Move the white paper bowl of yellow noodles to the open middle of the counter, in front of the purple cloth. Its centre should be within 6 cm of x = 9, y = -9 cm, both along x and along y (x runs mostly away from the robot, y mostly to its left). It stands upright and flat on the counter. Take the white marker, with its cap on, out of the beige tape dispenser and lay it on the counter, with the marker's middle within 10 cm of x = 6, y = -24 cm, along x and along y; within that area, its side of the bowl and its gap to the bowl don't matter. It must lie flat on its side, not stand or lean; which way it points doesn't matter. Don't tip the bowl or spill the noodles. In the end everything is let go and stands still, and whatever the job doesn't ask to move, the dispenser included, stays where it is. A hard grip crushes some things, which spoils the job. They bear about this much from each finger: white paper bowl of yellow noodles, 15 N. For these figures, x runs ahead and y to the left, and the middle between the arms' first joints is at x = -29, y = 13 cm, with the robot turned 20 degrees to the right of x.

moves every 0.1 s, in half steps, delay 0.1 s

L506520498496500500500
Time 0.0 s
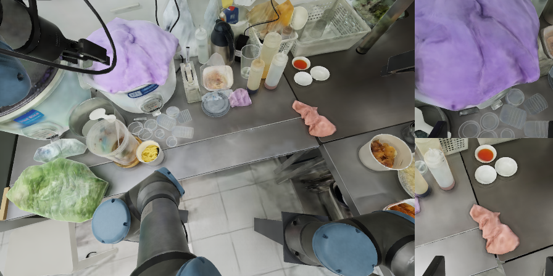C567 R600585320504587548600501491088 L420586342507588548599499487088

L523570488486500499500
L548642472472498500500
L570704448460498503500
L584738419455498510500
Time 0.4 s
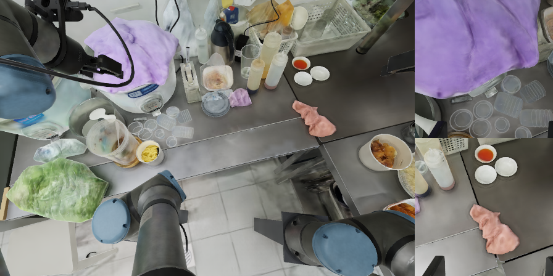C567 R600585320504587548600501491088 L427607337507594534599497489088

L583748391453498518500
L572734372458500525500
L551702367464502531500
L531652383476504528500
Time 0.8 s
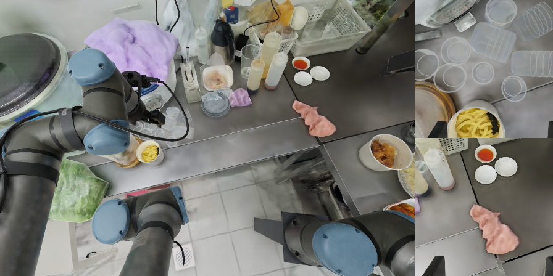C567 R600585320504587548600501491088 L441650316493599508599508488088

L514594421486502519500
L503540464495500508500
L499510492
hold
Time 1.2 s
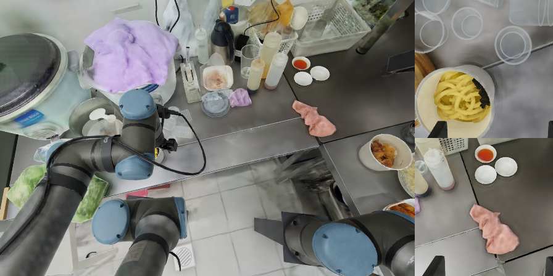C567 R600585320504587548600501491088 L442662306485599502598515487088

hold
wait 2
L498512500500500500460
L496522498500500500460
L492532497500500500460
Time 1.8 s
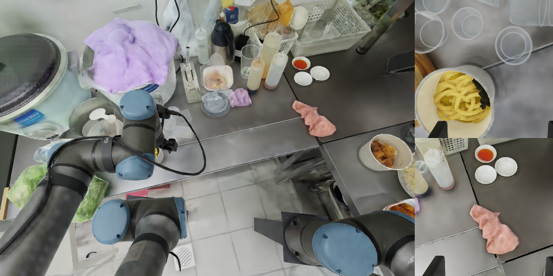C567 R600585320504587548600501491088 L442663306485599502598516487073

L494520498500500500460
L494522498500500500464
L496524500500500500475
L494532498500500500488
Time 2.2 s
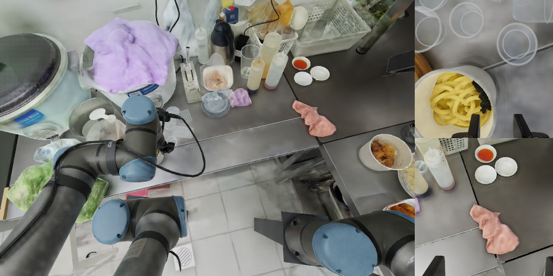C567 R600585320504587548600501491088 L441668305485599502598516487022

L496520500
L496520500
L496524500
L494534500
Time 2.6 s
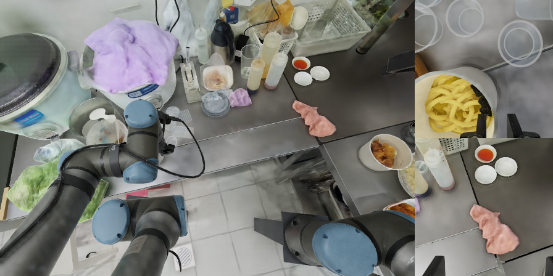C567 R600585320504587548600501491088 L440672305485599502598516487022

L496522500
L498510500500500500487
L498500500500500500487
L498500500500500500487
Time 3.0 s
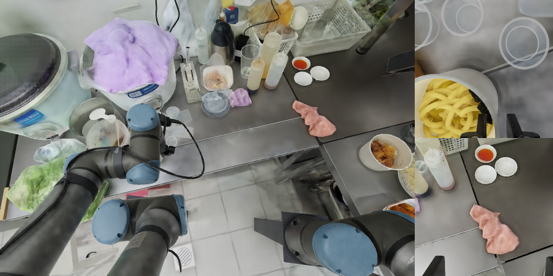C567 R600585320504587548600501491088 L440675305485599502598516487009

hold
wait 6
L498500500501500512500
L496500500504500524500
L496496500505502532500
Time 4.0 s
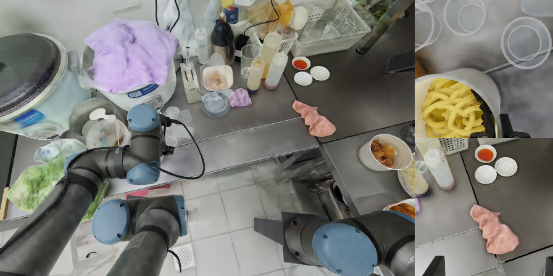C567 R600585320504587548600501491088 L439675305478598502597522487008

L496492502504500530500
L498470502501500518500
L500450502501500508500
L512432501
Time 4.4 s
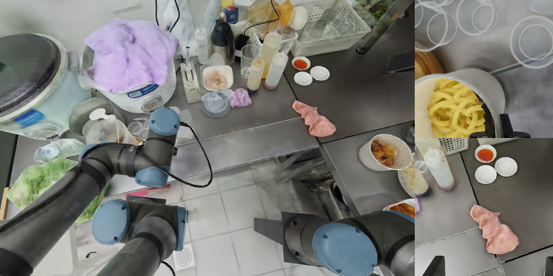C567 R600585320504587548600501491088 L439671305466594504593534487008

L524428502
L534426501
L536426501
L524454500
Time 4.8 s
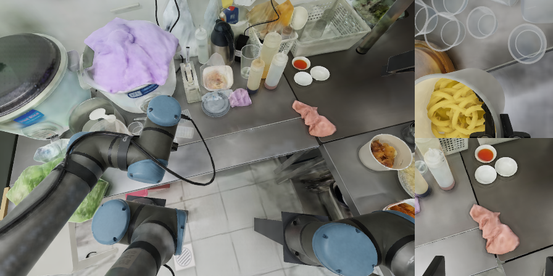C567 R600585320504587548600501491088 L444658305466594504593535487008

L512480501
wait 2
L507496507
L522488524
L548476550502500498500
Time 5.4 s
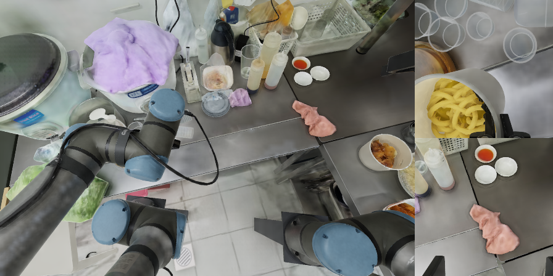C567 R600585320504587548600501491088 L446655307466594504593535487008

L580470576
L612470593
L643480605498500498500
L669494605
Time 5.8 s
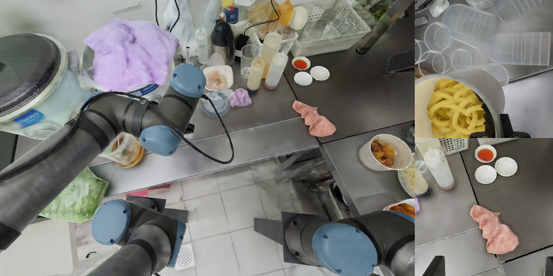C567 R600585320504587548600501491088 L464650322467594505593534487008

L695514599
L711534583
L718556563
L714570541
